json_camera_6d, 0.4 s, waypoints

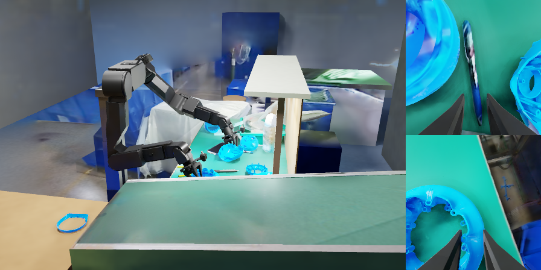R -17 211 1678, 52 85 7, -44 33 -83, 27. L 190 78 2115, 38 93 2, -43 19 -88, 29. Camera 818, 0 -94 -34
{"right": {"position": [-0.017, 0.211, 1.678], "rotation": [0.732, -0.402, -0.550, -0.442, 0.332, -0.833], "gripper": 0.027}, "left": {"position": [0.190, 0.078, 2.115], "rotation": [0.822, -0.326, -0.466, -0.426, 0.190, -0.884], "gripper": 0.029}}

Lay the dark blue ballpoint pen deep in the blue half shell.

{"right": {"position": [-0.017, 0.214, 1.679], "rotation": [0.738, -0.400, -0.544, -0.438, 0.330, -0.836], "gripper": 0.000}, "left": {"position": [0.190, 0.076, 2.116], "rotation": [0.826, -0.322, -0.462, -0.423, 0.187, -0.887], "gripper": 0.030}}
